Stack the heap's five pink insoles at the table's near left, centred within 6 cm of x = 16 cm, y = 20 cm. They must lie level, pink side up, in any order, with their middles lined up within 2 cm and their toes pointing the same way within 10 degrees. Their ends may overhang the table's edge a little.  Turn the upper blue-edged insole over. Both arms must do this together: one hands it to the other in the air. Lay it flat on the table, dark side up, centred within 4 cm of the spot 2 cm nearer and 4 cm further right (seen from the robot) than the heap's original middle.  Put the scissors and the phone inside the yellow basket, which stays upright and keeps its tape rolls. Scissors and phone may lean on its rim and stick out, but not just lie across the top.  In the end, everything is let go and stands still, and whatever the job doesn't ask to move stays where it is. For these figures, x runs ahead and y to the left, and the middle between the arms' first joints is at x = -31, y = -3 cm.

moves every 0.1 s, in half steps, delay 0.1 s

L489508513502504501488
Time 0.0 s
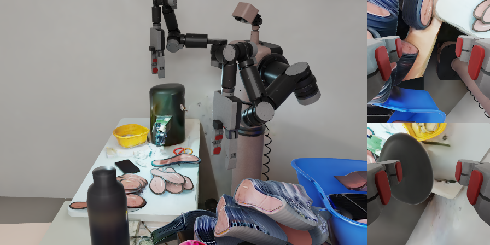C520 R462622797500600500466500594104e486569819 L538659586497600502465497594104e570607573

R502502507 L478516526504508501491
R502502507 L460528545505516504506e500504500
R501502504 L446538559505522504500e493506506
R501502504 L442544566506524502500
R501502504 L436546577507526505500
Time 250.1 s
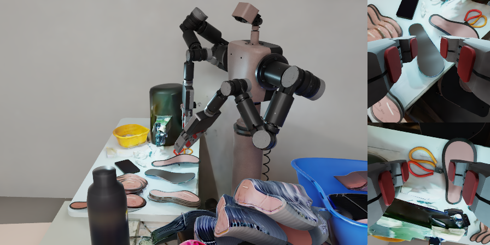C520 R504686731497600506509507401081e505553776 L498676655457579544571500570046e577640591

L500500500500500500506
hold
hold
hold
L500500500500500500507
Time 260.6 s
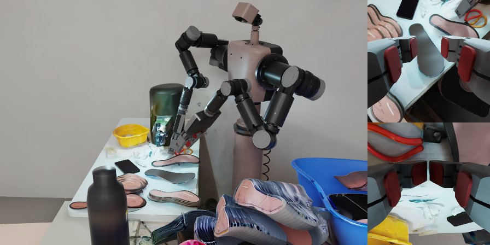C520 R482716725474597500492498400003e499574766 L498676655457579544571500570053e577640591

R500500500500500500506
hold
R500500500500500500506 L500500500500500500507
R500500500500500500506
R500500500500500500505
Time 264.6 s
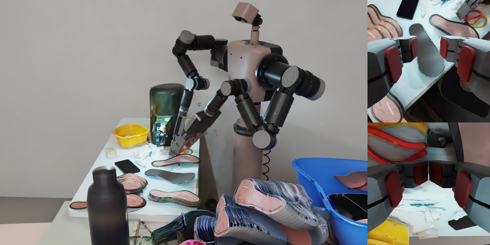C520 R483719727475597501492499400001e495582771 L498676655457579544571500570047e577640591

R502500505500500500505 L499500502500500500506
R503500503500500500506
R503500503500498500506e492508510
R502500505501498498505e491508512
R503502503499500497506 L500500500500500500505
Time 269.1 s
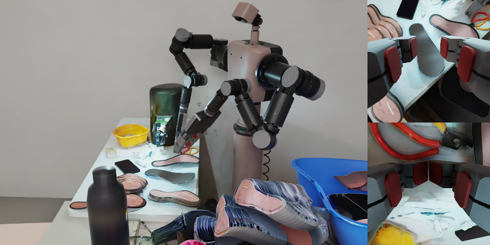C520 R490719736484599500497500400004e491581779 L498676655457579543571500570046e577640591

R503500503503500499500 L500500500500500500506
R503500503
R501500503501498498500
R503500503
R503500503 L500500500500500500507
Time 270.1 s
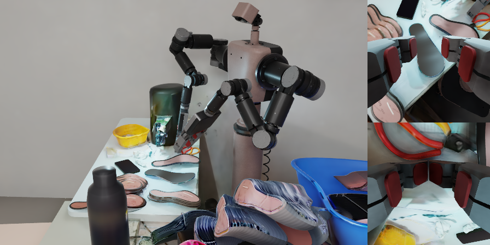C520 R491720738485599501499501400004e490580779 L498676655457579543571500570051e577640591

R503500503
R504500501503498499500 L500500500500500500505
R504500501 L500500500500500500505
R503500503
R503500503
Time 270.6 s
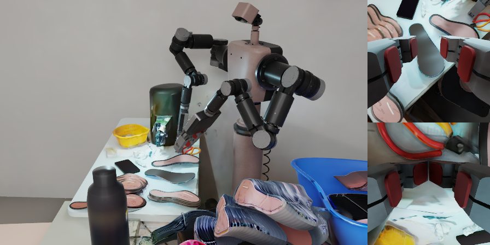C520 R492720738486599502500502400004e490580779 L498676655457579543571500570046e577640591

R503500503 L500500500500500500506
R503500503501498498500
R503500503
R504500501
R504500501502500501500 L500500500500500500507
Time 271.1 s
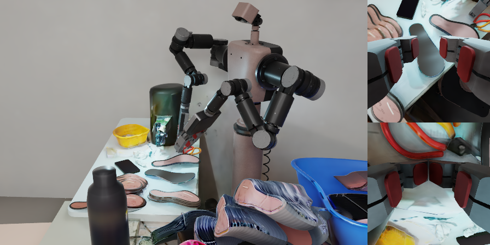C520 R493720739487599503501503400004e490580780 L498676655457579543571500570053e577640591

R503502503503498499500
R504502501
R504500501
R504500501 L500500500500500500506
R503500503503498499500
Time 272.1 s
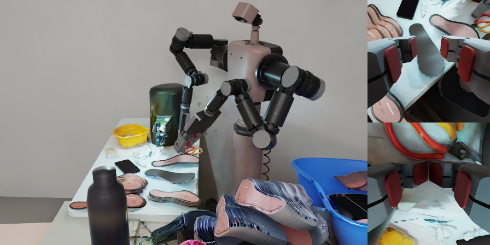C520 R495720740488599505503505400004e491580779 L498676655457579543571500570046e577640591

R503500503 L500500500500500500506
hold
R502502501503498499500
R503502503
R504500501 L500500500500500500507
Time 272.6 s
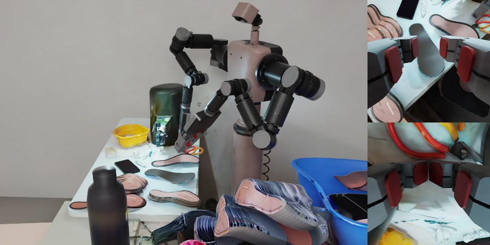C520 R496720741489599506504506400004e491580779 L498676655457579543571500570053e577640591

R502500501500500500505
R503500503501498498505
R503500503
R504500501 L500500500500500500506
R504500501
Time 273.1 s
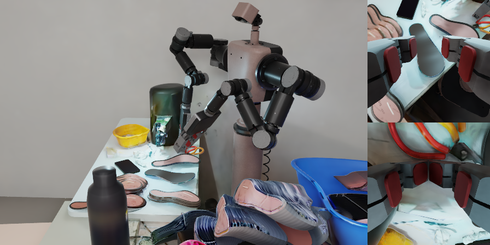C520 R497720742490599506506507400004e491580779 L498676655457579543571500570052e577640591

R503500503503498499500
R503500503
R506502502 L500500500500500500505
R505502504
hold
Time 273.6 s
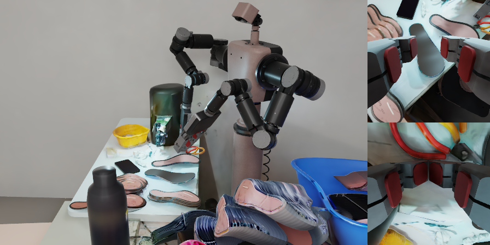C520 R498720742490599507506508400004e491580778 L498676655457579543571500570046e577640591

R502500501503498499500 L500500500500500500505
R504500501 L500500500500500500506
R504500501
R503500503
R503500503501498498500 L500500500500500500506
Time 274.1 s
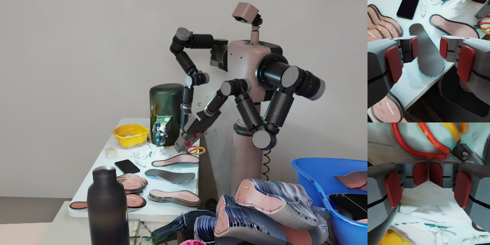C520 R499720743491599508507509401004e491580778 L498676655457579543571500570052e577640591

R505500504
R504500501
R502500501502500501500
R503500503 L500500500500500500507
R506502502501498498500
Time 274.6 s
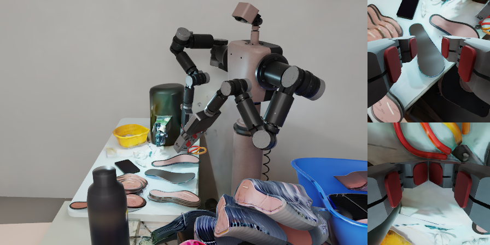C520 R500720744491599509509510401004e491580778 L498676655457579543571500570053e577640591

R504502501
hold
L500500500500500500508
hold
hold
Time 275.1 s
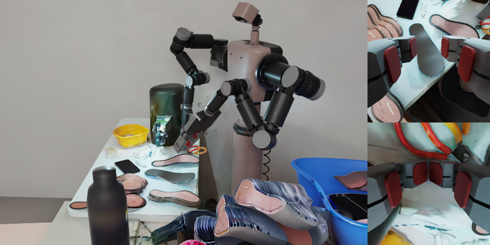C520 R500720744492599509509510401004e491580777 L498676655457579543571500570047e577640591

hold
L500500500500500500505
hold
hold
L500500500500500500505
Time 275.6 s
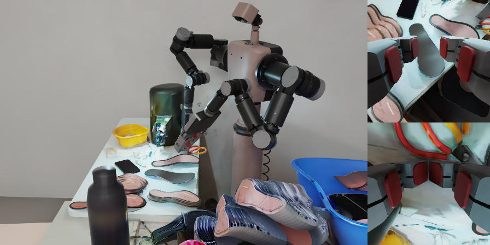C520 R500720744492599509509510401004e491580777 L498676655457579543571500570049e577640591

L500500500500500500505
hold
hold
L500500500500500500507
hold
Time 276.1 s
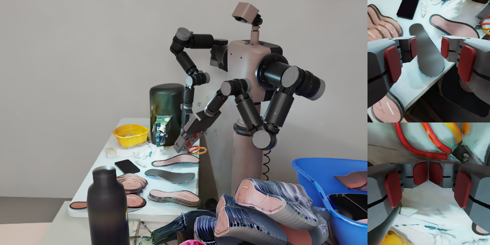C520 R500720744492599509509510401004e491580777 L498676655457579543571500570053e577640591

hold
hold
L500500500500500500506
hold
hold
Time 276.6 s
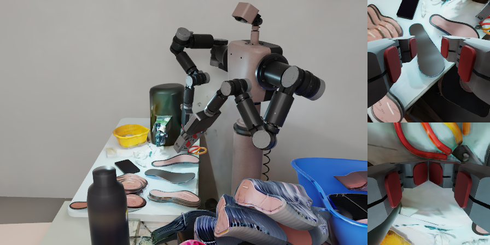C520 R500720744492599509509510401004e491580777 L498676655457579543571500570047e577640591

hold
L500500500500500500505
hold
hold
L500500500500500500505
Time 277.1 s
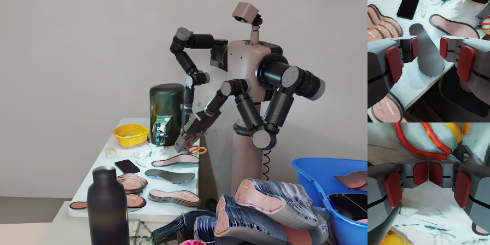C520 R500720744492599509509510401004e491580777 L498676655457579543571500570050e577640591

L500500500500500500505
hold
hold
L500500500500500500506
hold
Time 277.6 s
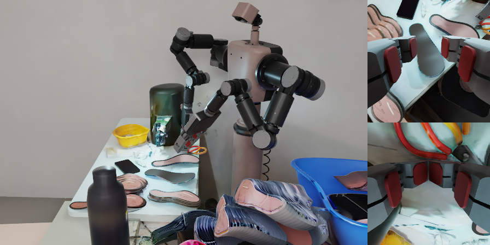C520 R500720744492599509509510401004e491580777 L498676655457579543571500570053e577640591

hold
hold
L500500500500500500507
hold
hold
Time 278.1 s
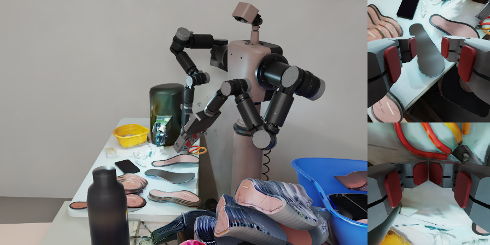C520 R500720744492599509509510401004e491580777 L498676655457579543571500570050e577640591

hold
L500500500500500500506
hold
hold
hold
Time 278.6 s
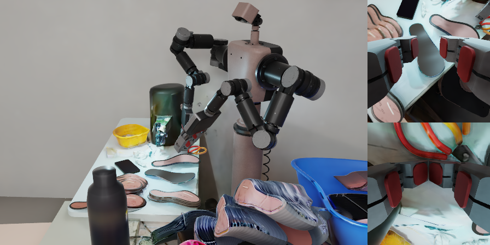C520 R500720744492599509509510401004e491580777 L498676655457579543571500570048e577640591

L500500500500500500506
hold
hold
hold
L500500500500500500505
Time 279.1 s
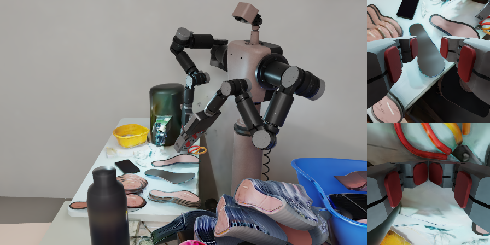C520 R500720744492599509509510401004e491580777 L498676655457579543571500570051e577640591

hold
hold
L500500500500500500506
hold
hold
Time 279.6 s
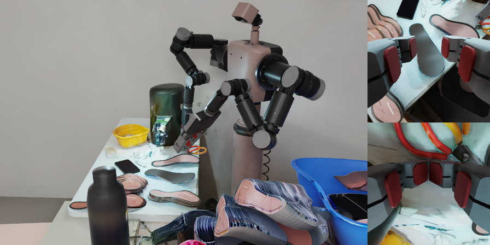C520 R500720744492599509509510401004e491580777 L498676655457579543571500570049e577640591

hold
L500500500500500500508
hold
hold
hold
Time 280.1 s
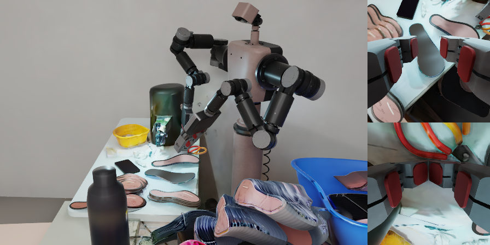C520 R500720744492599509509510401004e491580777 L498676655457579543571500570047e577640591

L500500500500500500506
hold
hold
hold
L500500500500500500505
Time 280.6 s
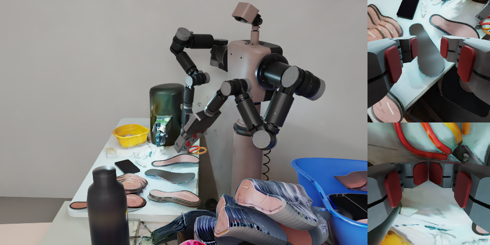C520 R500720744492599509509510401004e491580777 L498676655457579543571500570054e577640591

hold
hold
L500500500500500500505
L500500500500500500505
hold
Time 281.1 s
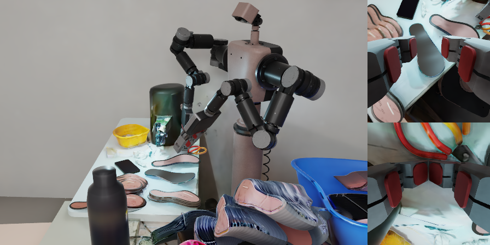C520 R500720744492599509509510401004e491580777 L498676655457579543571500570052e577640591

hold
L500500500500500500506
hold
hold
hold
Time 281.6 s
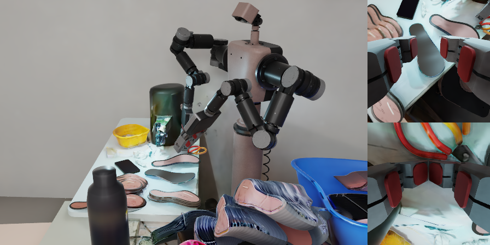C520 R500720744492599509509510401004e491580777 L498676655457579543571500570046e577640591

L500500500500500500506
hold
hold
hold
L500500500500500500507
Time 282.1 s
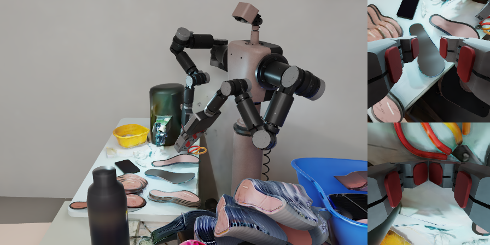C520 R500720744492599509509510401004e491580777 L498676655457579543571500570053e577640591

hold
hold
hold
L500500500500500500506
hold
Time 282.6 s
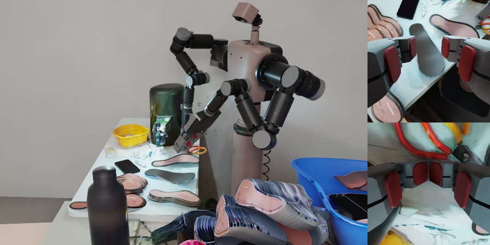C520 R500720744492599509509510401004e491580777 L498676655457579543571500570051e577640591

hold
hold
L500500500500500500505
hold
R499478496
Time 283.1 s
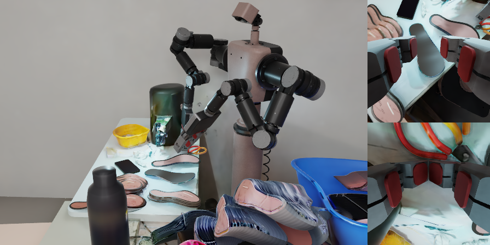C520 R500720744492599509509510401004e492579777 L498676655457579543571500570048e577640591

R496456492 L500500500500500500506
R502426484504492495540
R508402473505486491540
R511388464503484491530
R514384462504480489517 L500500500500500500507
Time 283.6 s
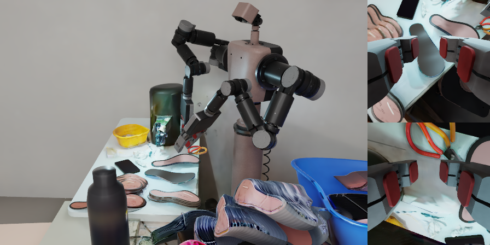C520 R502699740497599513520513403055e495569777 L498676655457579543571500570053e577640591

R514384462504480489505
R516382463505480487500
R515392465504482489500
R514402467504484489500 L500500500500500500506
R511430476501488492500
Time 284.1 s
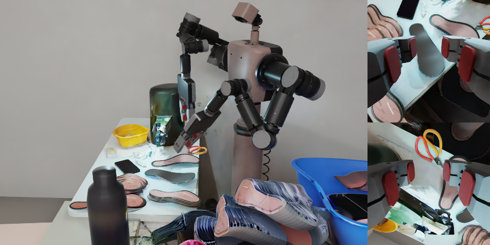C520 R506669731505598518539515409059e501562773 L498676655457579543571500570051e577640591

R510456484500494494500
R503480492
R502496494 L500500500500500500505
hold
hold
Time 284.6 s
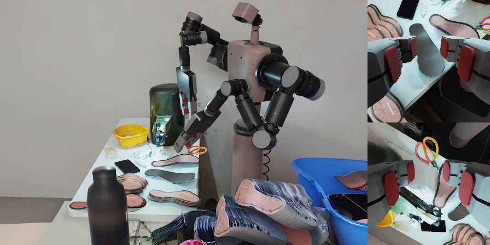C520 R507663729508598518542513410060e504561769 L498676655457579543571500570046e577640591

L500500500500500500505
L500500500500500500505
hold
hold
L500500500500500500506
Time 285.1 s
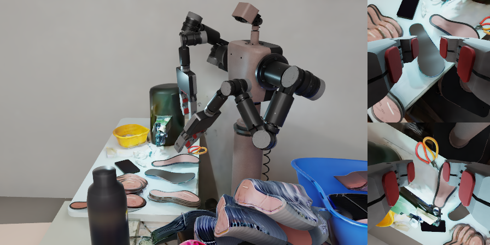C520 R507663729508598518542513410060e504561769 L498676655457579543571500570052e577640591

hold
hold
hold
L500500500500500500507
hold
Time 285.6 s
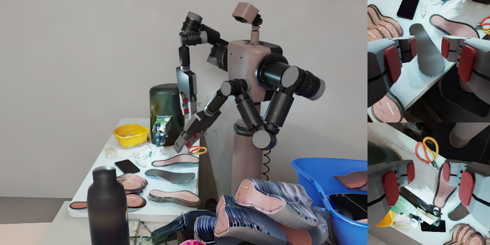C520 R507663729508598518542513410060e504561769 L498676655457579543571500570052e577640591

hold
hold
R501500503e499500502 L500500500500500500507
R512502509501498492500e495500507
R525504513499496480500e489502513
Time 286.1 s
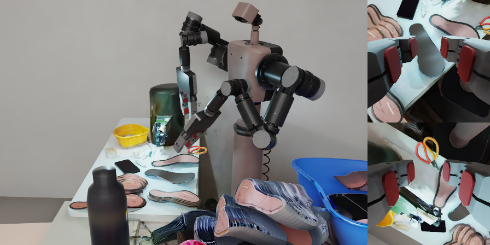C520 R508663730510598519544513411060e503561771 L498676655457579543571500570046e577640591

R536502517497498473500e481504523 L500500500500500500505
R546498519493498466500e476506530 L500500500500500500505
R555494514489496460500e474506535
R558484504482498455500e473508539
R558472492475500452500e472510547 L500500500500500500506
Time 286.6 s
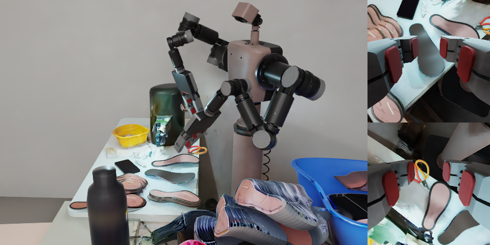C520 R522662733542590511548489413060e498562778 L498676655457579543571500570052e577640591

R551458478468502454500e471512551
R541444464461506456500e473514556
R525432449453510459500e475514557
R504422442447512464500e479516558 L500500500500500500507
R480414439445516469500e481518557
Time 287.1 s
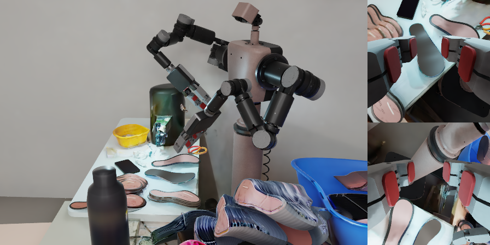C520 R531645722574563477530438427060e492566792 L498676655457579543571500571053e577640591

R457412437442522477500e484516556
R438410441442524483500e488514557
R424412453446526491500e492514552 L500500500500500500506
R411418463450528497500e494512551
R409426475457528501500e496512545
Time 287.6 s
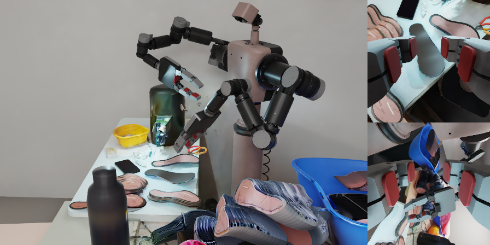C520 R514621707570529435508406467060e488570806 L498676655457579543571500571047e577640591

R417438482464524504500e499510538
R428452493473520505500e499510527 L500500500500500500505
R448464498480516503500e499506519
R470482500489508502500e500504511
R489494500e499504502 L500500500500500500505
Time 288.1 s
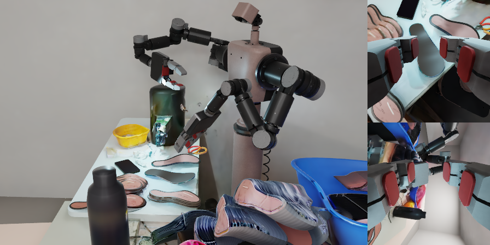C520 R497609705557514419508401488060e488571813 L498676655457579543571500570050e577640591

L500500500500500500505
hold
hold
L500500500500500500506
hold
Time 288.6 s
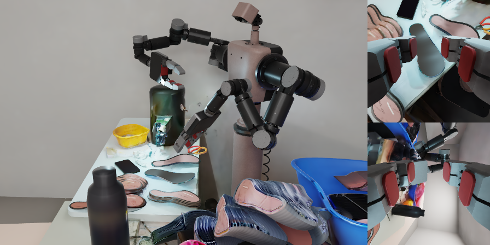C520 R496609705557514419508401489060e488572813 L498676655457579543571500570053e577640591

hold
hold
L500500500500500500507
hold
hold
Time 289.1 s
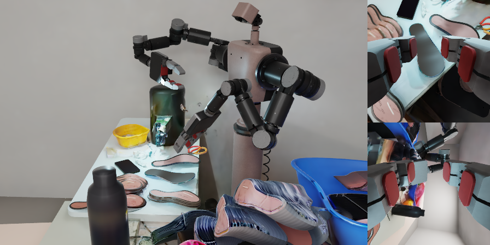C520 R496609705557514419508401489060e488572813 L498676655457579543571500570047e577640591

hold
L500500500500500500506
L502502505503500499500e503502499
L510510521508498495500e510506495
L517516540516496491505e518512492
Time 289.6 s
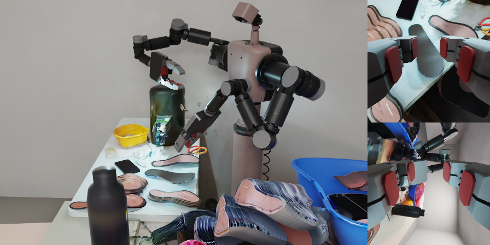C520 R496609705557514419508401489060e488572813 L499676657457578546570497571050e578641590

L528524557522496487505e529516489
L540530572530494481500e536520488
L549530582534490476500e544522484
L555526588538488471506e547520483
L561522590541486468500e553522483
